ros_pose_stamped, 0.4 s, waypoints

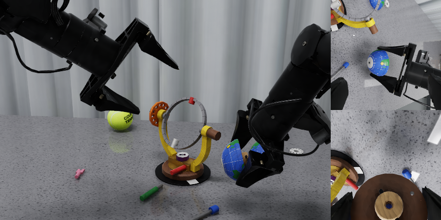R 307 -132 96, 26 43 -86, -92 -16 -36, 73. L 275 17 231, 43 -70 -57, 6 -61 79, 87. Camera -311 -83 391, 94 12 -32, 13 -99 0
right_pose: {position: {x: 0.3066, y: -0.1323, z: 0.0962}, orientation: {x: -0.762, y: 0.593, z: 0.033, w: 0.259}}
right_gripper: {position: 0.0731}
left_pose: {position: {x: 0.2754, y: 0.0168, z: 0.2314}, orientation: {x: 0.877, y: 0.123, z: 0.185, w: 0.426}}
left_gripper: {position: 0.0867}

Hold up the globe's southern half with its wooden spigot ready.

right_pose: {position: {x: 0.2942, y: -0.0569, z: 0.1398}, orientation: {x: -0.614, y: 0.660, z: 0.201, w: 0.383}}
right_gripper: {position: 0.0327}
left_pose: {position: {x: 0.2754, y: 0.0167, z: 0.2316}, orientation: {x: 0.877, y: 0.123, z: 0.185, w: 0.426}}
left_gripper: {position: 0.0878}
